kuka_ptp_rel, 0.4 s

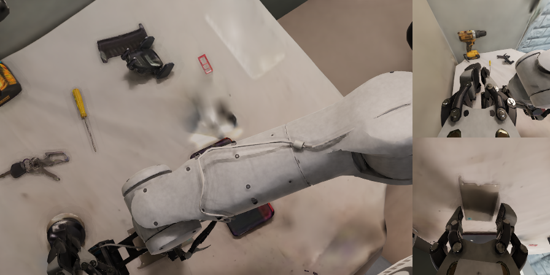R joints -21 -105 -15 -51 -25 -9 65, 335 145 10, 2 9 -100, 100 -8 1, 78. L joints 128 -75 -93 -135 78 -1 -5, 357 250 261, 98 -14 -13, -15 -99 -2, 0. Camera 211 134 955, 23 -15 -96, -56 -83 0

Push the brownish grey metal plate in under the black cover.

R: PTP_REL {A1 -0.08, A2 -0.13, A3 -0.04, A4 0.10, A5 -0.06, A6 0.06, A7 0.09}
R: GRIP(60.5)
